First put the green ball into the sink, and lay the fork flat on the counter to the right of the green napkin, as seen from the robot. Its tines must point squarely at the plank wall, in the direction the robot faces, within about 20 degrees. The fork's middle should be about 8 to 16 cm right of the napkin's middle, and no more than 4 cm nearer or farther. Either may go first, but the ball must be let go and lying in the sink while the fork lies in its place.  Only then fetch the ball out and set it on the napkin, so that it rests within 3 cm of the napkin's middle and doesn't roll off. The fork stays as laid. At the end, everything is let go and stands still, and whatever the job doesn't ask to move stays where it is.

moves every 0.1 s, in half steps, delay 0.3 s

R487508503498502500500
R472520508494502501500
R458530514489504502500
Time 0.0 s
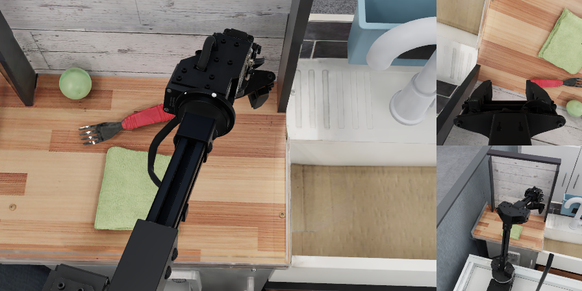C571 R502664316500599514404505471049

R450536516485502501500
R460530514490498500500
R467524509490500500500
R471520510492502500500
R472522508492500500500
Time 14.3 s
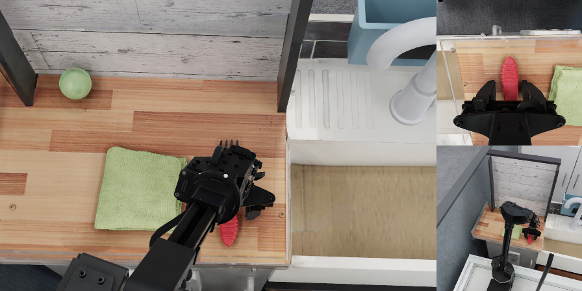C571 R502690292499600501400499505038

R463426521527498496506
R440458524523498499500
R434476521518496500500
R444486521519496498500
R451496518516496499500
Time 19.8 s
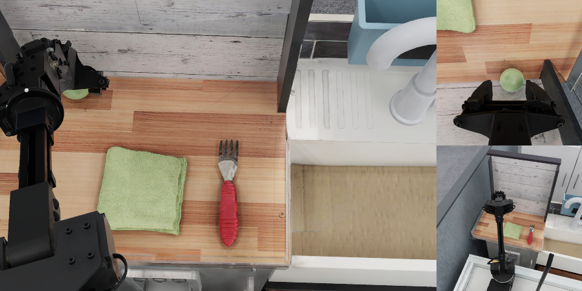C571 R454679329497594535400495506048

R498510508
R496512509
R498512508
R498510508
R496510509
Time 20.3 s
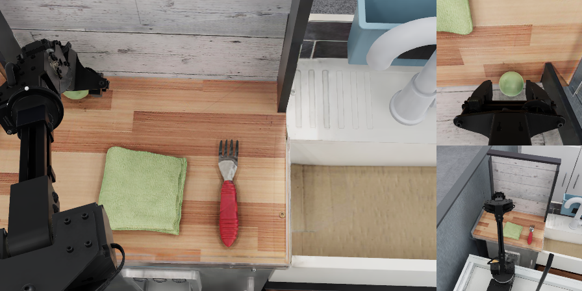C571 R454682330498594534400495506048

R498510508
R499512506
R498512508
R498510510
R500510508
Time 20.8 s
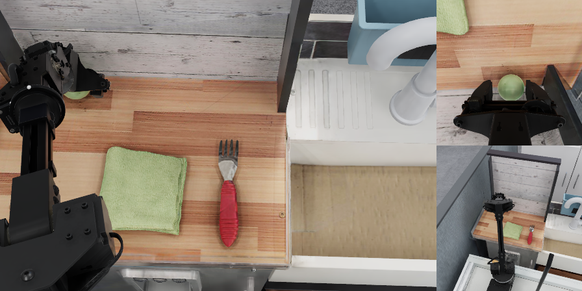C571 R454684331498594534400495506048

R500512508
R498510508
R499506506
R501502506
R501500506502500502479
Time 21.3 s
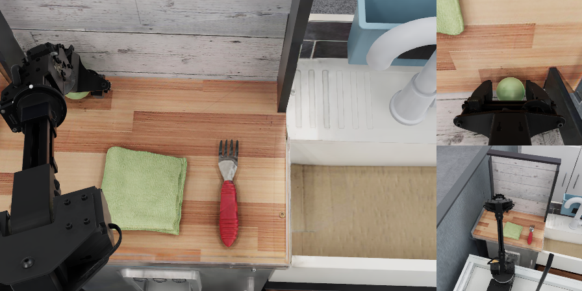C571 R453687332498594534400495506048

R499500504502500502479
R499500504502500502488
R501498506502500500488
R502500502500500500488
hold
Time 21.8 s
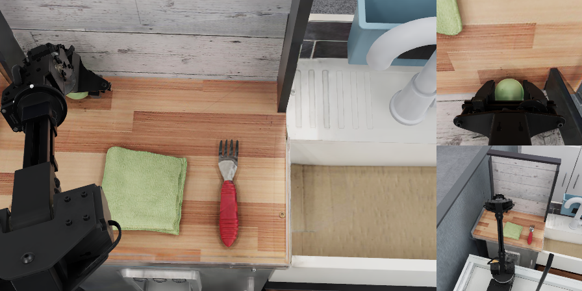C571 R453688333497594534400495506040

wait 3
R501478496
R503456495
R532438484496502501490
R560424478494502501490
R572440476496504499490
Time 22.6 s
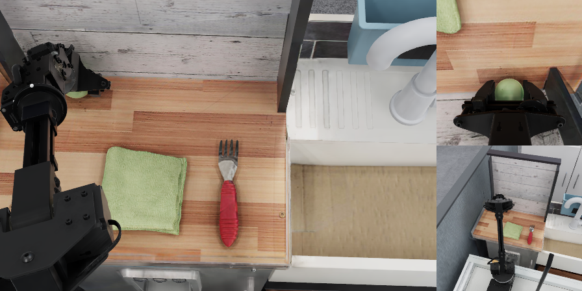C571 R453687332497594534400495505040

R580470472494508499490
R572486466492506500490
R548488475494504501490
R550490474494504499490
R562496468494502501490
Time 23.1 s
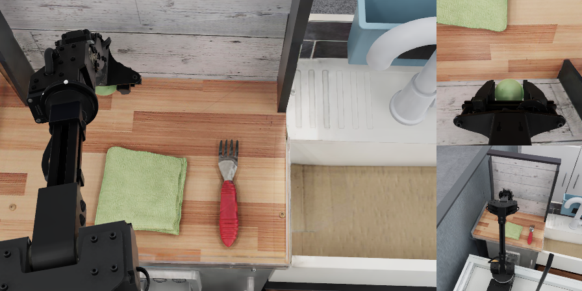C571 R467676327497596529400496504040

R572496466494504501490
R554494475494506499490
R548496473494504501490
R560496468494502501490
R569496463494506501490
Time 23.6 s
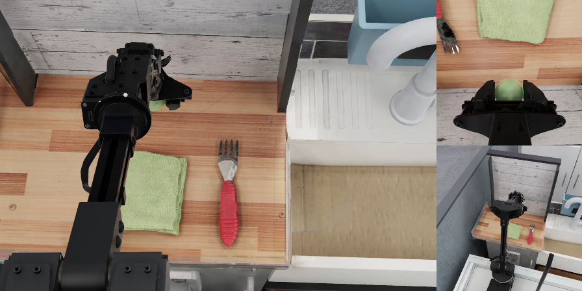C571 R482675322499597526400497508040

R552496474496506501490
R547496473494504501490
R558496467492502500490
R567496465494504501490
R551496472496506501490
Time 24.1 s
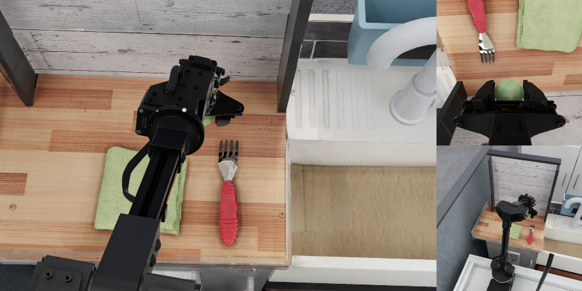C571 R494675317499597522400497508040

R547496473496504501490
R556498469494502501490
R565498465491504502490
R550496474496506501490
R548498477496506501490
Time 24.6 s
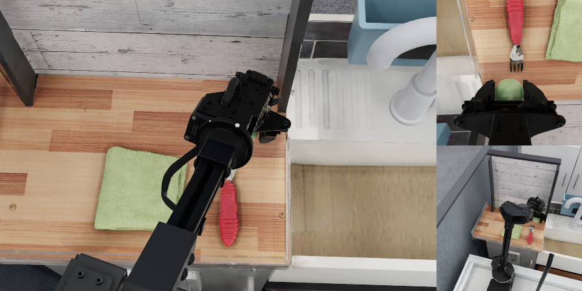C571 R508675311500598518400498507040

R559498473496502501490
R565500471494502501490
R550502476496506501490
R544516476493504503490
R553524472491502502490
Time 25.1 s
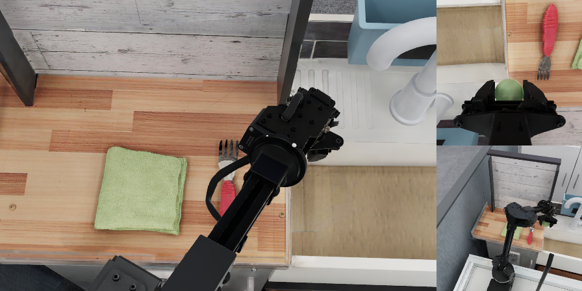C571 R522673305501599515400499508040

R561530470492504500490
R544522476496504501490
R530534482496502501490
R532552484494502501490
R534566483491502502490
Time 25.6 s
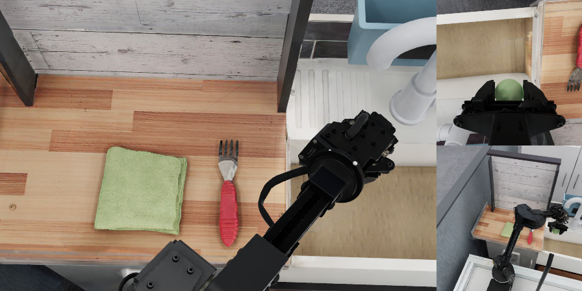C571 R535678299500599511401499511040

R526544485494502501490
R515546489
R511558496496502497490
R508574493492502500490
R506550493494500501490
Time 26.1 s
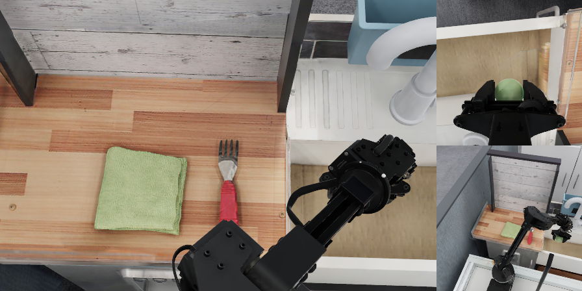C571 R541689296499600507401498513040

R503542495496502501490
R502540498
R500542498496502499490
R501536496
R502524498496502499490
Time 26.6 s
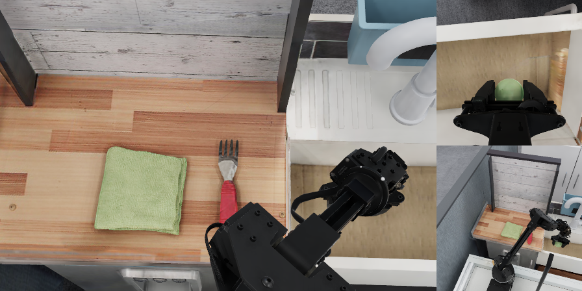C571 R543704296499600504401499512040

R500518498
R502516498
R502516498
R500516498
R500514500
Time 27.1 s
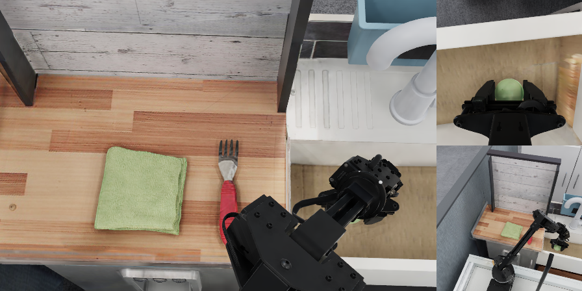C571 R543710295499600501401499514040

R500514500
R502508500
R502504498498500500514
R502500498500500500510
R502500498500500500507
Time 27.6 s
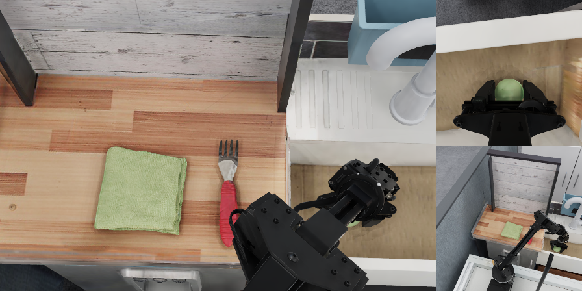C571 R543714295499600501401499514040

hold
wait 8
R500484502500504498500
R500470500500506500500
R500456500500508500500
R500444500500510500500
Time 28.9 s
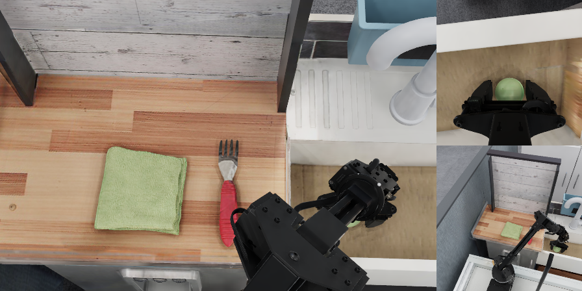C571 R544714295500600501401499515048

R502444500500508498500
R498456500500506498500
R496476497
R497488495
R499494496
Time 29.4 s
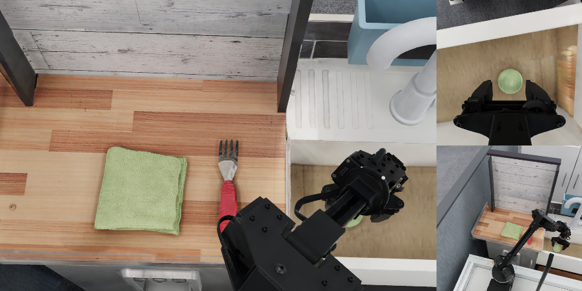C571 R544705296500600501402500521048

R496494497
R496496497
R496494497
R498496498
hold
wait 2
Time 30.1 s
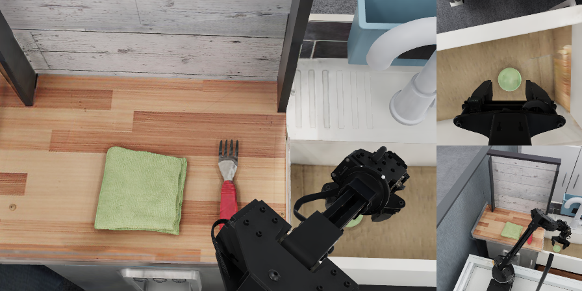C571 R544703295500600501402500522048

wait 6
R500506502
R500512502
R500512502
R501516504
R501516506
R501514506
R501520504
R501522504
R501520506
R501520506
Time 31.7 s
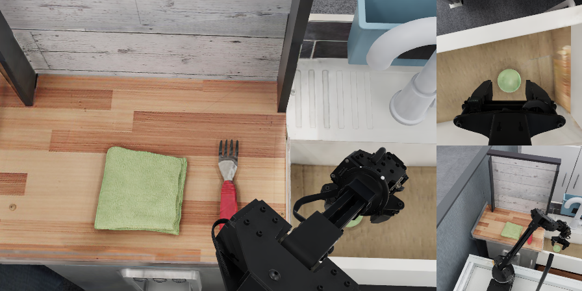C571 R543704295500600501403499523048

R502520509
R502518509
R500520508
R501520506
R500518508
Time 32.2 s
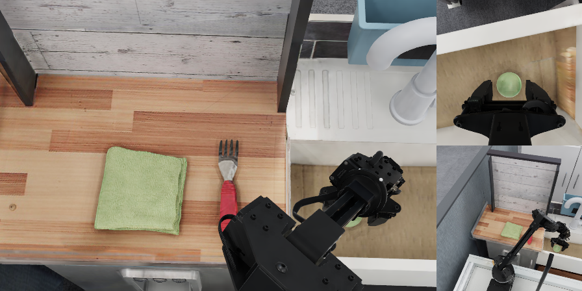C571 R543708295499600500403499524048

R501520506
R502520509
R501520506
R501520506
R503520507
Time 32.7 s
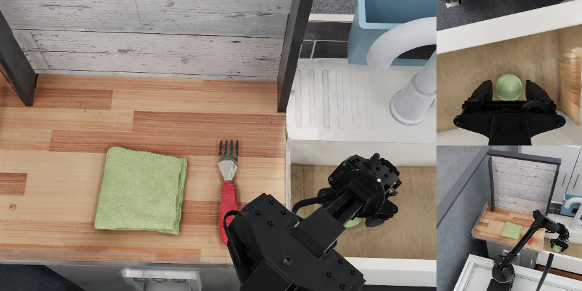C571 R543711295499600500403499524048

R503518507
R501514506
R501510506
R502506509502498498479
R501506506502498500479
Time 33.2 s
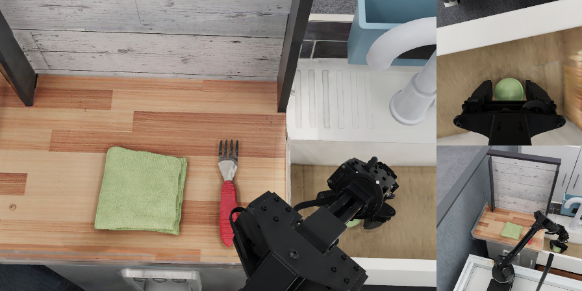C571 R543714295499600500403499524048

R501508506502498500488
R503508507502500498488
R499506504500500500488
R500504502
R498504500
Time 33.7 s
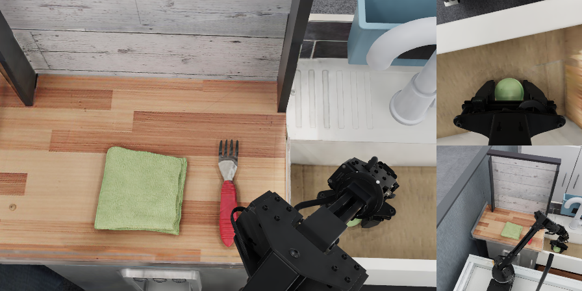C571 R544714296500600500403500524040

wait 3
R500482500
R500462500
R500428502500496498490
R498404500
R499380504502496498490
R496376501502494498490
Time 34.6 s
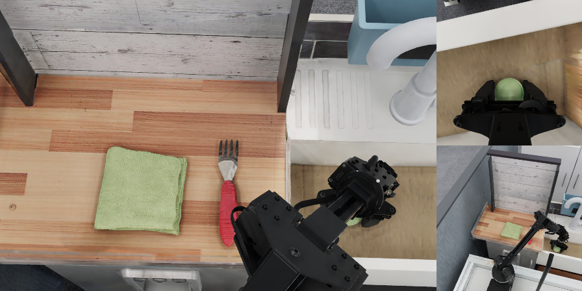C571 R543713295499600499403499523040

R474384499502492498490
R455388499502494498490
R439418497500494498490
R434444501
R431460496498496500490
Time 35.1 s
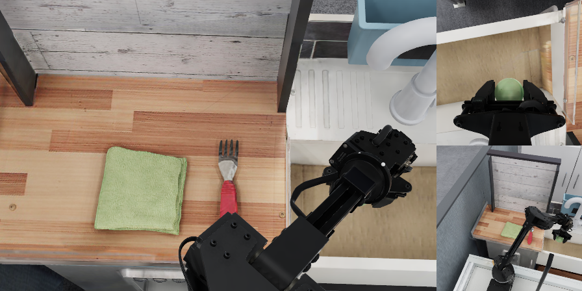C571 R539685297498600500402498518040

R429470495
R426480495500494500490
R426488495500494498490
R427490497
R427492499502494498490
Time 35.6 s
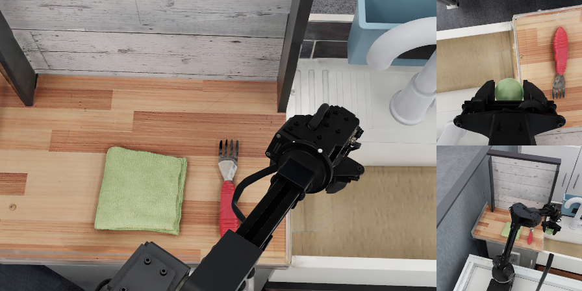C571 R524678297498600500401498516040

R427492499502494498490
R427494497
R427494497502494498490
R427494497502494498490
R427498497502494498490
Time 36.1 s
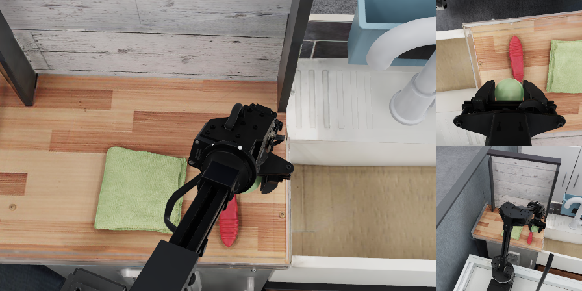C571 R503678298498600499401498513040

R427502497502494498490
R433504496
R462498498
R472504496502496498490
R470510496
